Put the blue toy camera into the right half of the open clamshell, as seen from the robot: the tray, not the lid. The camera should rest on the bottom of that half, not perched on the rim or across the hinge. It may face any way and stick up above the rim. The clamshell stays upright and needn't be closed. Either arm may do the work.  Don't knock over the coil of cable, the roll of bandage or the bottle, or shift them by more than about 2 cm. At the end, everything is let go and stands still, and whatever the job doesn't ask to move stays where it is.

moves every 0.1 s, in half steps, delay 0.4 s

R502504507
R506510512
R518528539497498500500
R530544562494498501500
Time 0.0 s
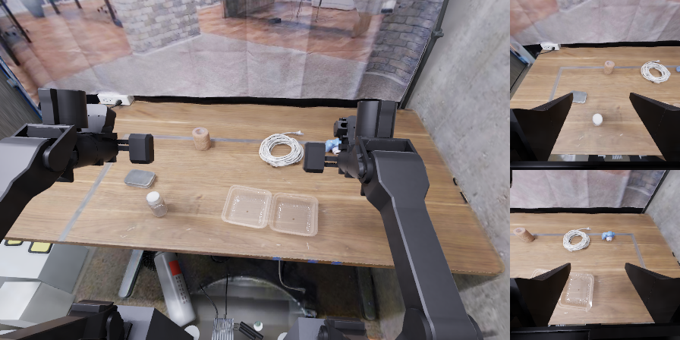C550 R548610349505566575600499494087 L422608355504564577600499495087

R538554581494498501500
R541556588494498501500
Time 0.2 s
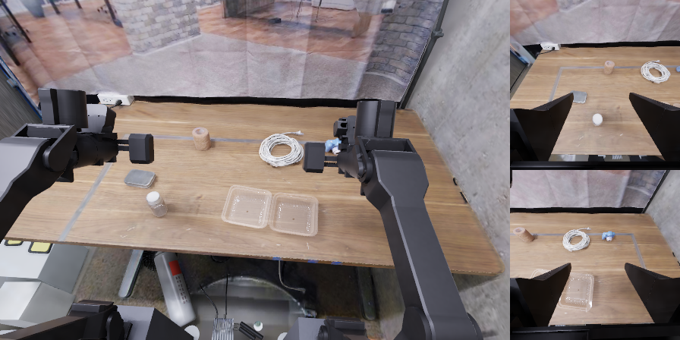C550 R548611349505567574600499494086 L422608355504564577600499495086

R543558592494496501500
R542556589494496501500
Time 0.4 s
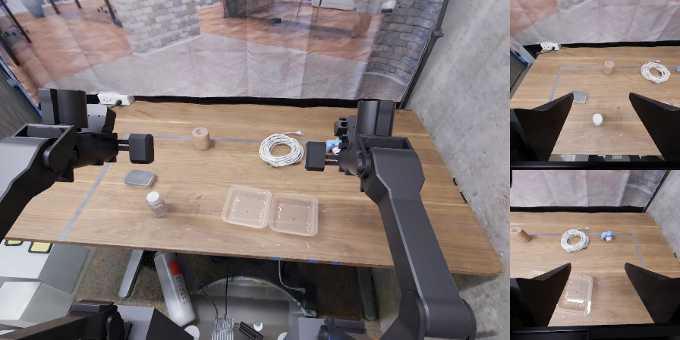C550 R550614354505568574600499494086 L422608355504564577600499495086

R542556589
R544558590494498501500
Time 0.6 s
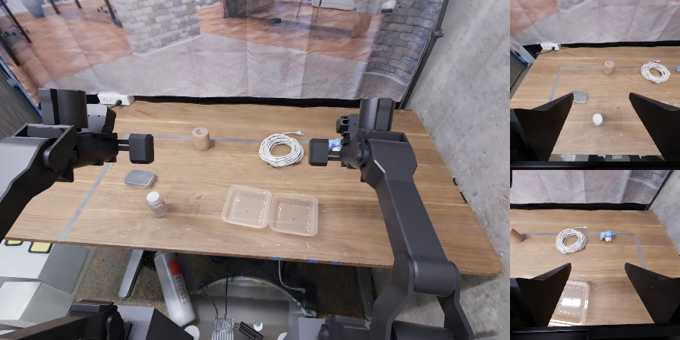C550 R554620362504569572600499495086 L422608355504564577600499495086

R542560589494496501500
R540560589494496501500
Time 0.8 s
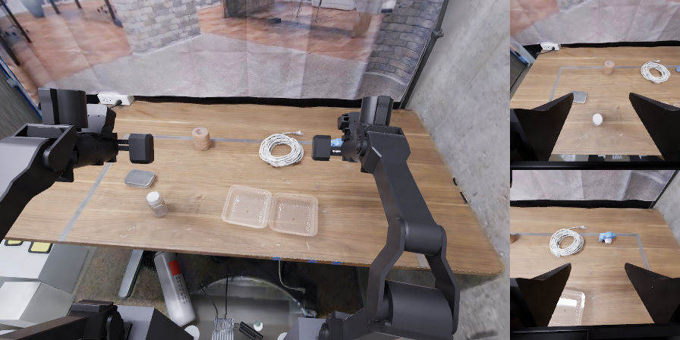C550 R558626371503571571600500497086 L422608355504564577600499495086

R536564587494496501500
R533564584494496501500
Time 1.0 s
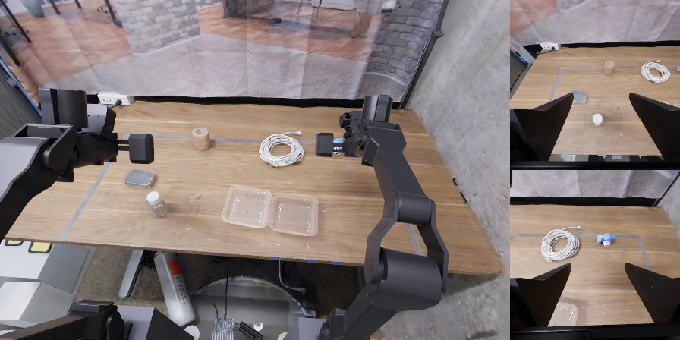C550 R562632380502572569600500497086 L422608355504564577600499495086

R524560570
R514554559497498500500
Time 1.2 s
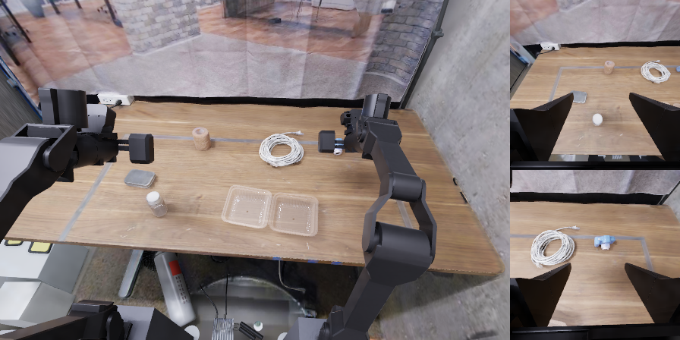C550 R567639389501574568600500499086 L422608355504564577600499495086

R507538536
R503520522
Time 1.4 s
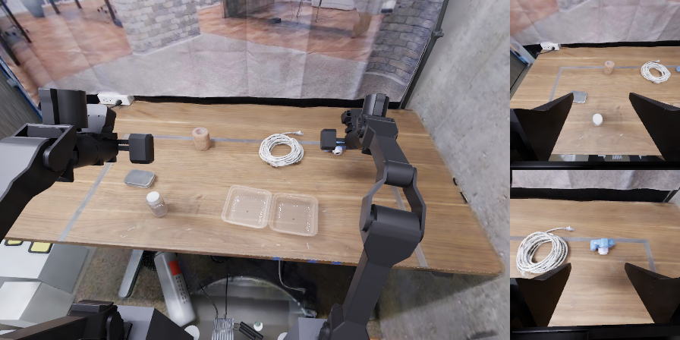C550 R570645398500575566600501500086 L422608355504564577600499495086

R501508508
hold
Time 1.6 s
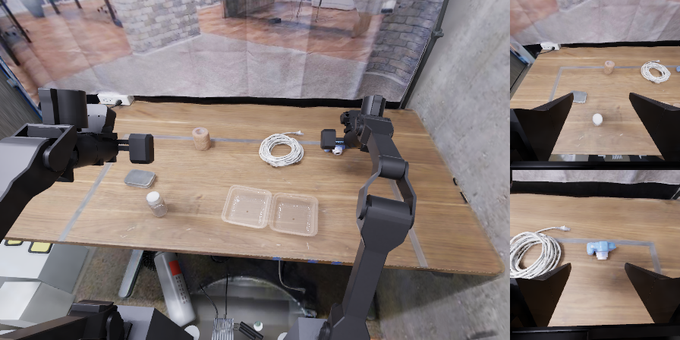C550 R572652404499576565600501501086 L422608355504564577600499495086

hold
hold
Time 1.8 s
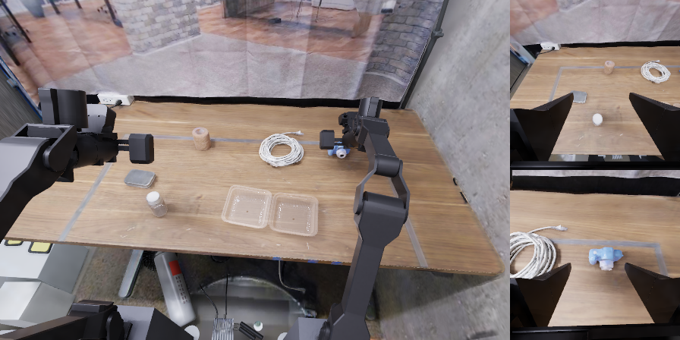C550 R573655407499576565600501501086 L422608355504564577600499495086

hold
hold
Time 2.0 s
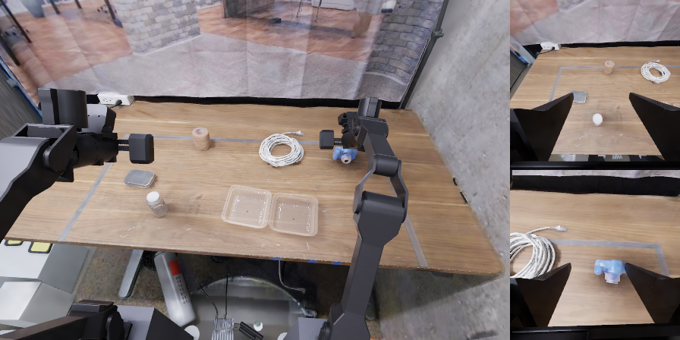C550 R573656408499576565600501501086 L422608355504564577600499495086

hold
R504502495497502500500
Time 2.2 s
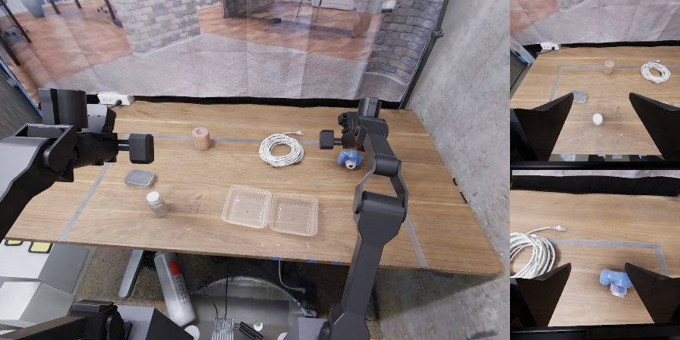C550 R573656408499576565600501501086 L422608355504564577600499495086

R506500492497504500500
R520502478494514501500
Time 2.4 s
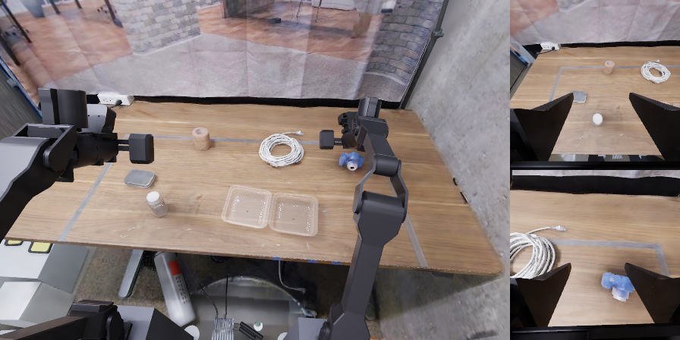C550 R573656408499576565600501501086 L422608355504564577600499495086

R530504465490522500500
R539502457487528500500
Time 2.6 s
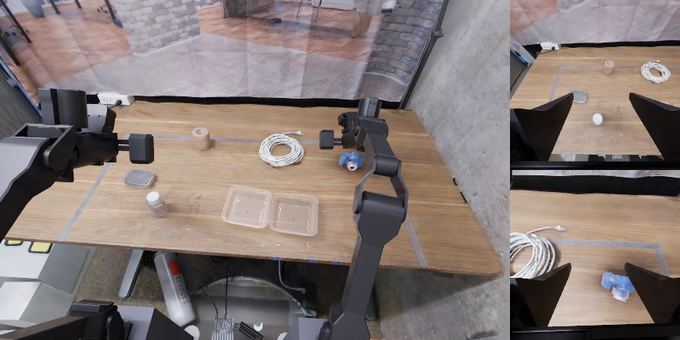C550 R573656408498576564600501501086 L422608355504564577600499495086

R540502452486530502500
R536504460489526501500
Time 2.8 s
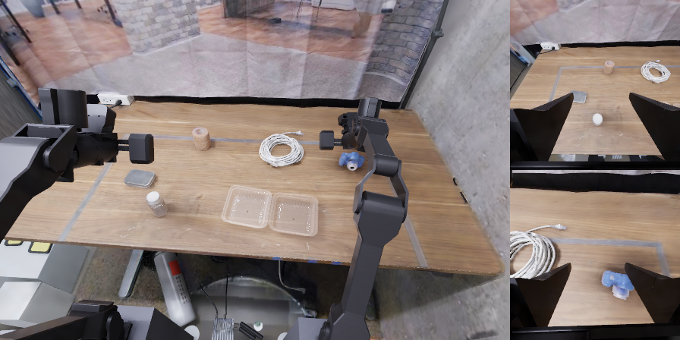C550 R573656407499577563600501500086 L422608355504564577600499495086

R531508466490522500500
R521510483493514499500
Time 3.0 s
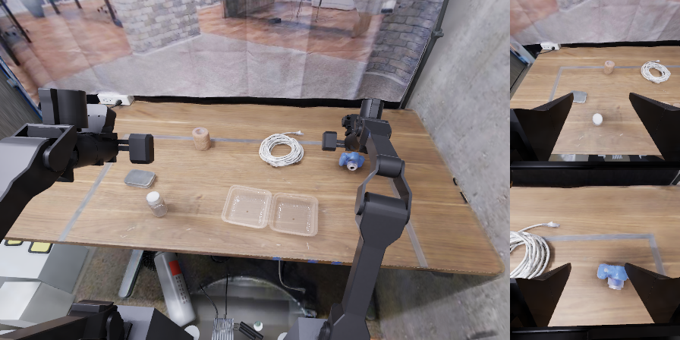C550 R577657403505580560600501491086 L422608355504564577600499495086

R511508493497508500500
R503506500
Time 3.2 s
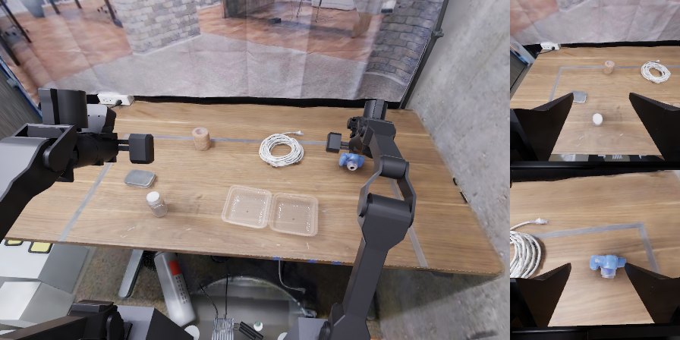C550 R580657398510582556598501481086 L422608355504564577600499495086

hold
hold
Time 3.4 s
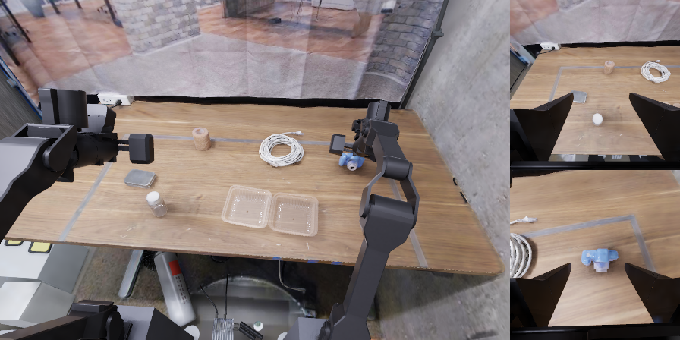C550 R583657395514584552597500474086 L422608355504564577600499495086

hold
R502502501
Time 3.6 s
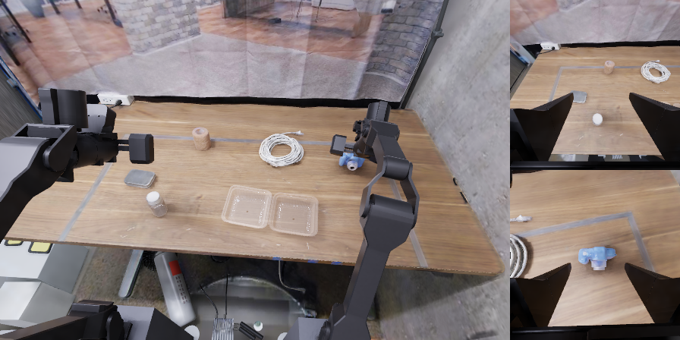C550 R584658395515585551596499472086 L422608355504564577600499495086

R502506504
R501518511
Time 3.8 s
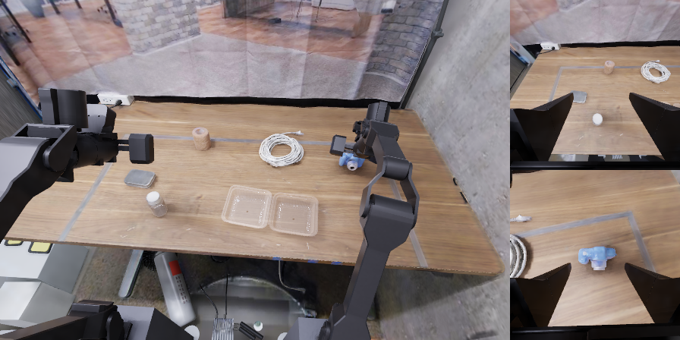C550 R584658395515585551596499472086 L422608355504564577600499495086

R503526515
R504530518
R505530519
R505530519
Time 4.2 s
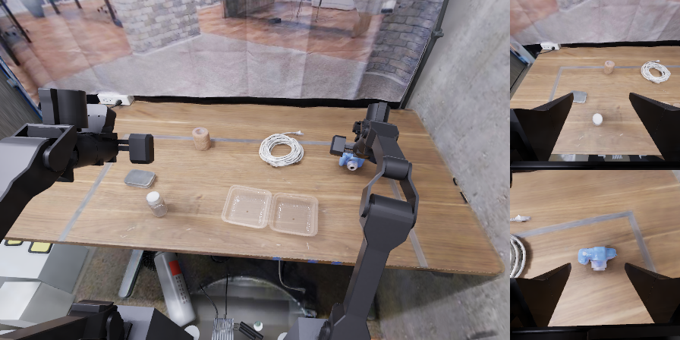C550 R584659396515585551596499472086 L422608355504564577600499495086

R504530518
R504530518
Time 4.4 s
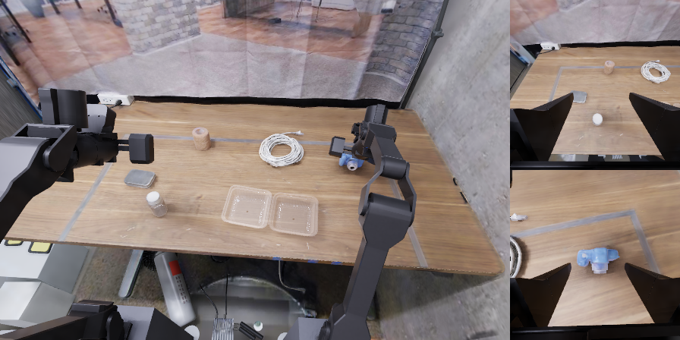C550 R584662397515585551596500472086 L422608355504564577600499495086

R505528519
R505524516
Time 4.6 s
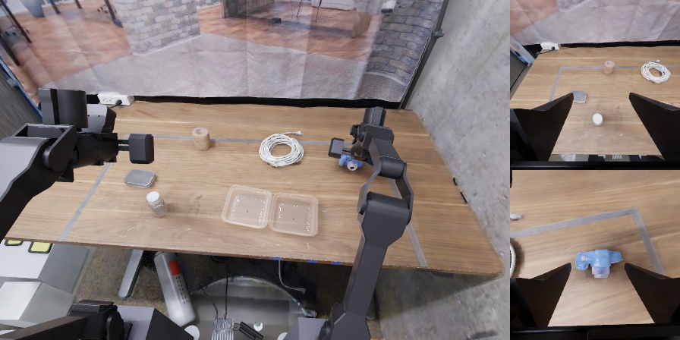C550 R585666399515585551596500472086 L422608355504564577600499495086

R505520514
R504514508
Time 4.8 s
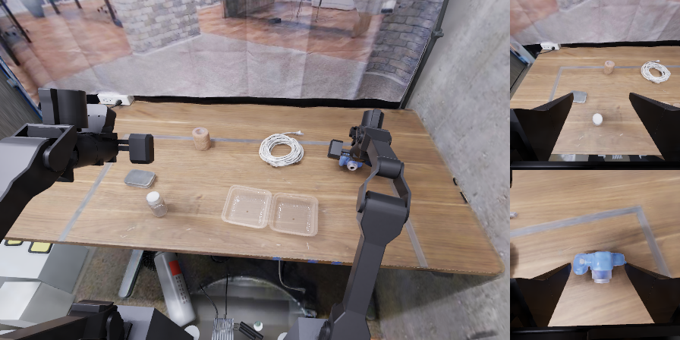C550 R585669400515585551596500472086 L422608355504564577600499495086

R504506505
R500500503500500500460
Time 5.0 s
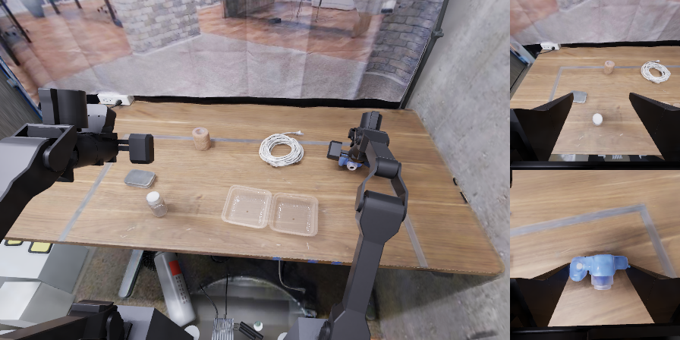C550 R586672402515585551596500472086 L422608355504564577600499495086

R500498503500500500460
R502498501500500500460
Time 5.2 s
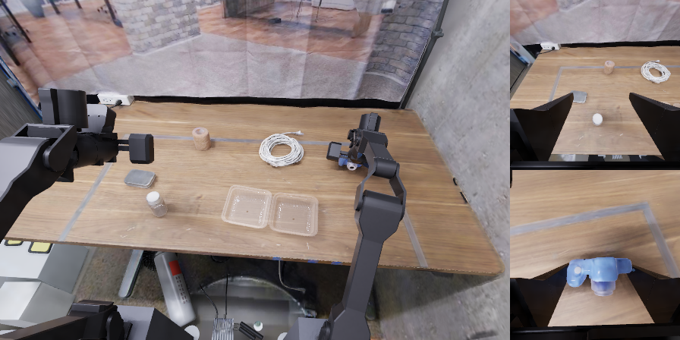C550 R586674403515585551596500472086 L422608355504564577600499495086

R500500500500500500460
R500500500500500500460
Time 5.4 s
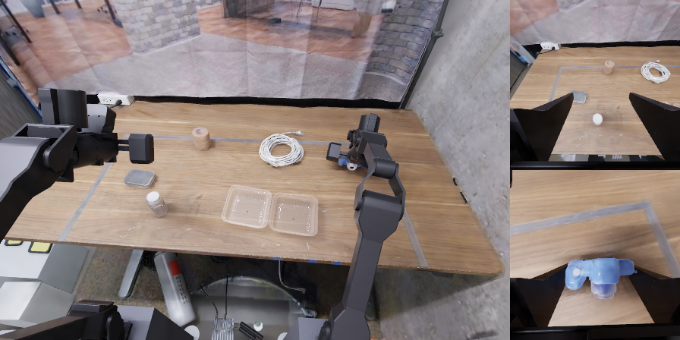C550 R586674403515585551596500472082 L422608355504564577600499495086

hold
hold
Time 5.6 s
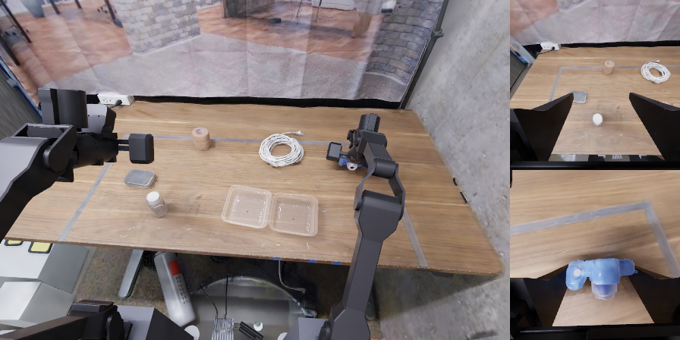C550 R586674404515585551596500472078 L422608355504564577600499495086

hold
hold
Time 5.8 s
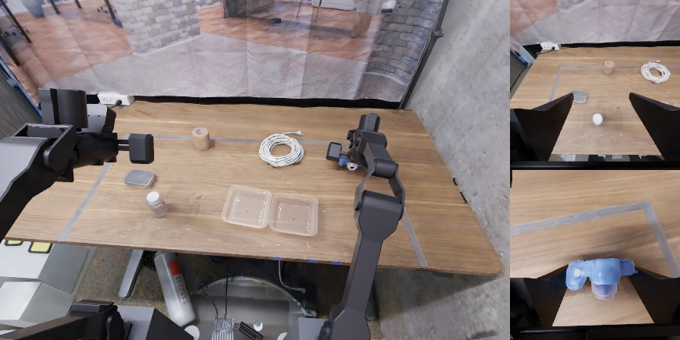C550 R586674404515585551596500472078 L422608355504564577600499495086

R500490500
R497484498
R484452485500496500490
R473424476
R453420456501494498490
R437428441501494498490
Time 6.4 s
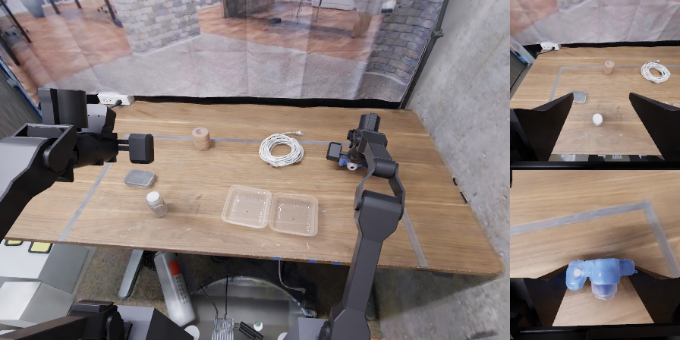C550 R586674403515585550596500472078 L422608355504564577600499495086

R423452430500494500490
R421462426500494500490
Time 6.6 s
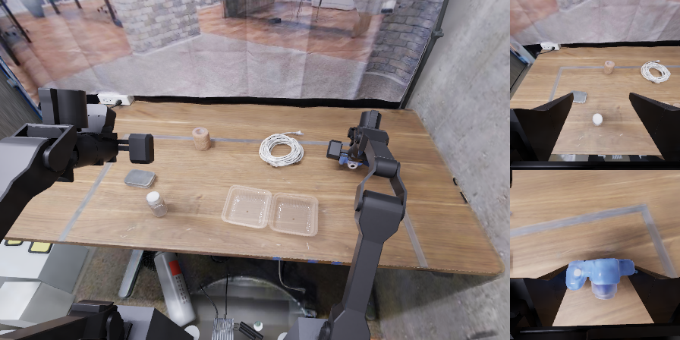C550 R584669402514585550596500473078 L422608355504564577600499495086

R417478420500494500490
R417484420500494500490
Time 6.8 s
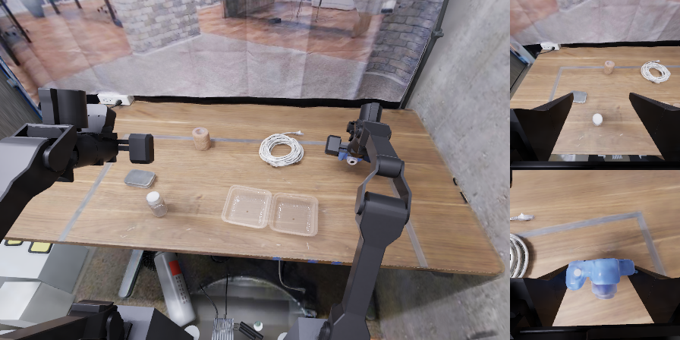C550 R579660397514585551597499475078 L422608355504564577600499495086

R417496420500494500490
R416502419500494500490
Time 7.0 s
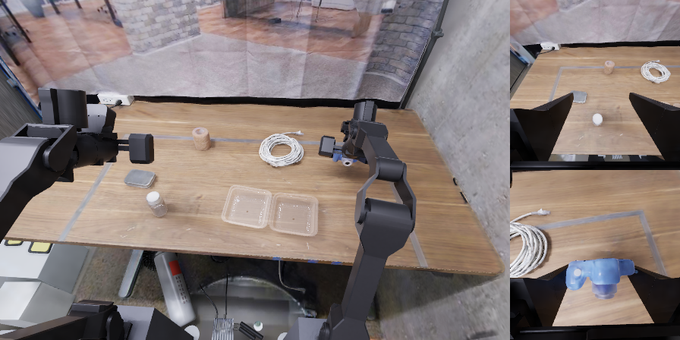C550 R571655390513585552597499477078 L422608355504564577600499495086

R417510420500494500490
R416514422
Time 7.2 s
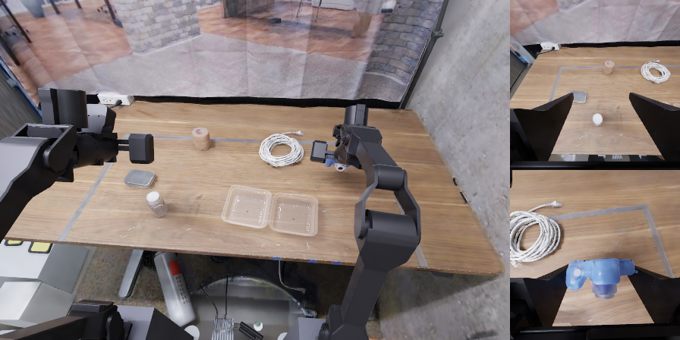C550 R563653382511585552598499480078 L422608355504564577600499495086

R418522423500494500490
R419524424500494500490
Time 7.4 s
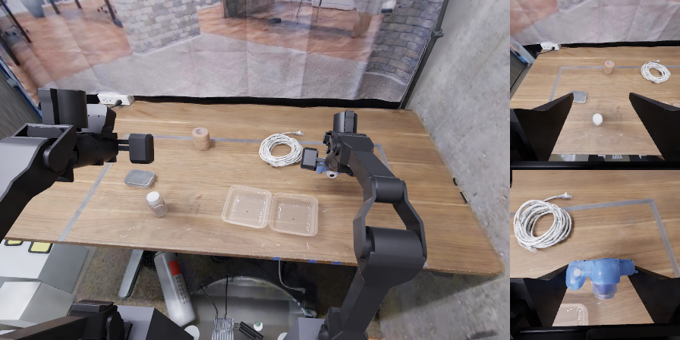C550 R554652374510585552598499482078 L422608355504564577600499495086

R434528436500494500490
R445526447
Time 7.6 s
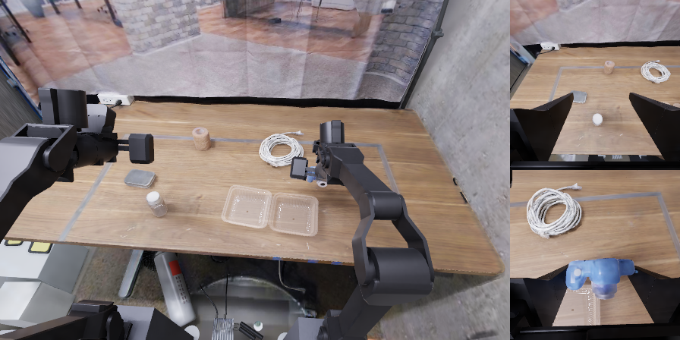C550 R546653366509585552599499484078 L422608355504564577600499495086

R464518465
R480512480
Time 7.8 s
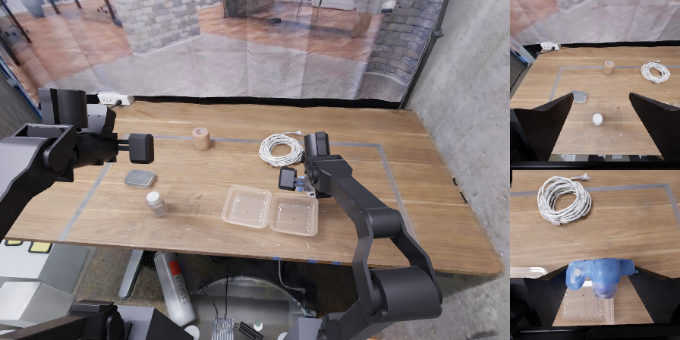C550 R538655358508585553599499486078 L422608355504564577600499495086

R493504492
hold
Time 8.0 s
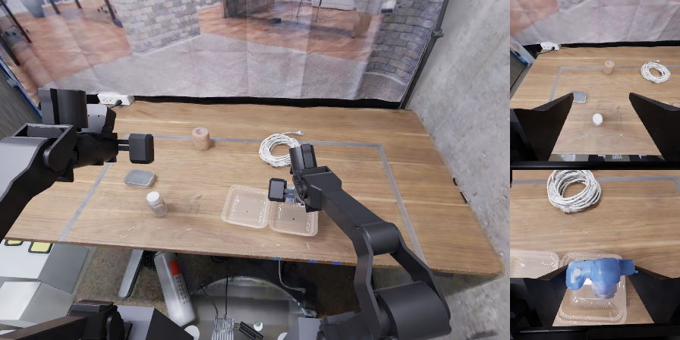C550 R531658352508585553599499488078 L422608355504564577600499495086

hold
hold
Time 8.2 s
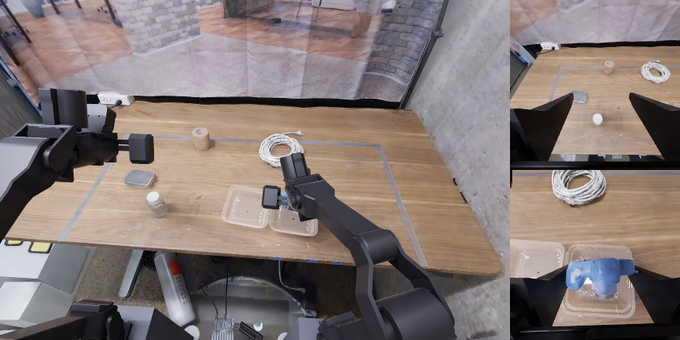C550 R528659349508585553599498488078 L422608355504564577600499495086

hold
R500506500
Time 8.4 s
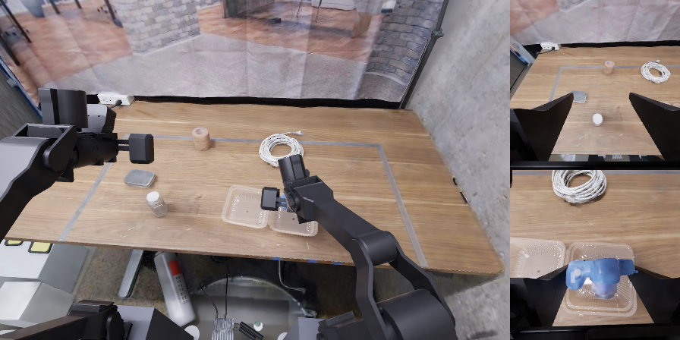C550 R527660348508584553599498488078 L422608355504564577600499495086

R502512501
R503530500
R504544498
R502552497
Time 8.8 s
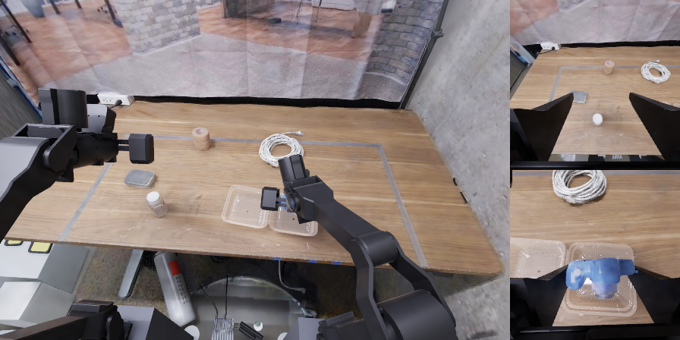C550 R527660348508584553599498488078 L422608355504564577600499495086

R503550500
R500540500
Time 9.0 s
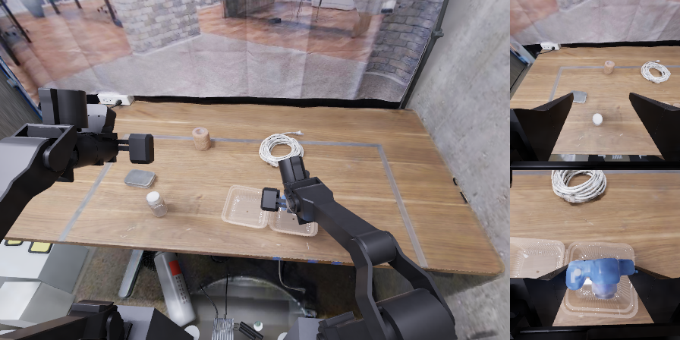C550 R528661348508584553599498488078 L422608355504564577600499495086

R500532500
R500520500
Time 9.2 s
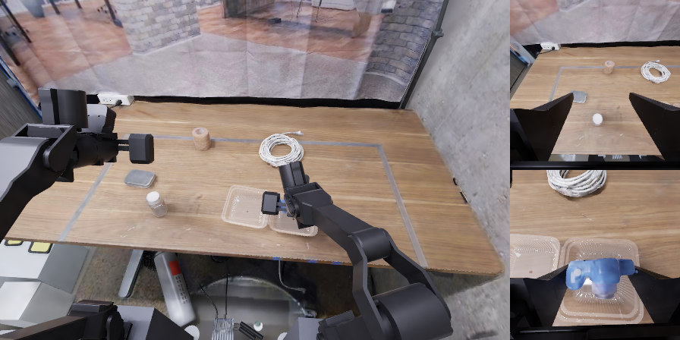C550 R528666348508584553599498488078 L422608355504564577600499495086

R501512498
R498506499
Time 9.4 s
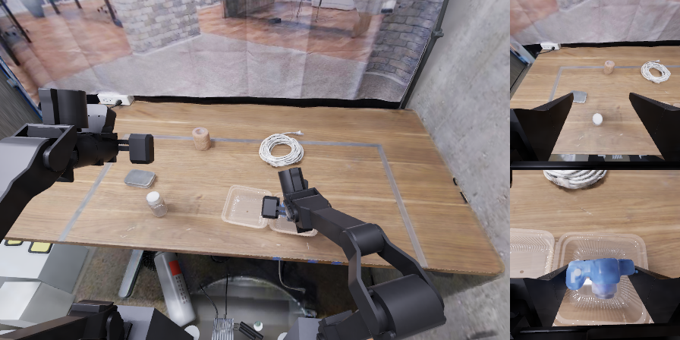C550 R528671348508584553599498488078 L422608355504564577600499495086

R498504499
hold
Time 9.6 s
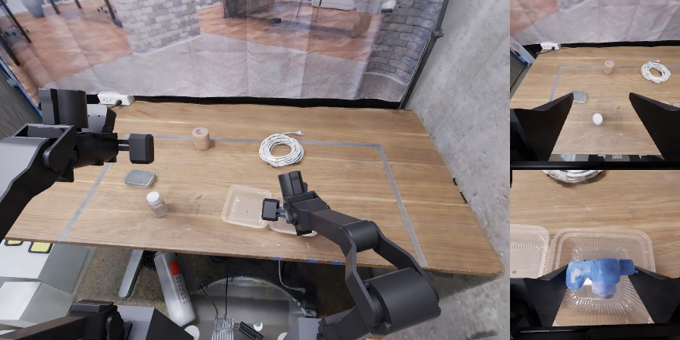C550 R528673348508584553599498488078 L422608355504564577600499495086

hold
R501502498500498500514
